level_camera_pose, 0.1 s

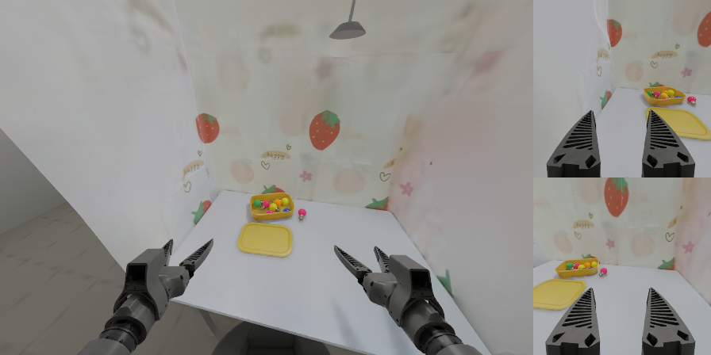R 296 459 291, 3 39 92, 100 -1 -3, 119. L -243 437 300, -2 35 94, 100 1 2, 119. Base. Camera 607, 0 53 85, 100 0 0
R574615323503539592600499497119 L439609325498535594600501502119 B500500500

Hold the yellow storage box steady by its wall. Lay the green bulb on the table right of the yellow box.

L439609325498535594600501502120 B510501501
